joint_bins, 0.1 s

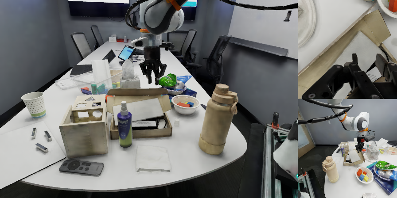R joints -15 19 13 -114 -8 129 -89, 582 -42 182, -8 -3 -100, -100 0 8, 36. Camera 189 562 449, 51 -74 -45, -82 -58 2

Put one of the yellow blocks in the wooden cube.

121 125 125 119 130 136 118 127
